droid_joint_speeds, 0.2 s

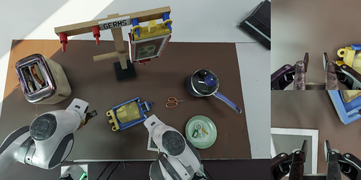R joints 34 -8 3 -143 4 133 -47, 340 -120 60, -8 0 -100, 99 -12 -8, 36. L joints -6 -14 -19 -143 -6 131 -40, 416 250 93, 0 0 -100, 39 -92 0, 36. Camera 470 4 763, 15 -2 -99, 0 -100 2

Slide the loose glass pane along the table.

[0.07, 0.00, -0.07, 0.00, -0.01, 0.00, -0.01, 0.60, 0.00, 0.00, 0.00, 0.00, 0.00, 0.00, 0.00, 0.60]
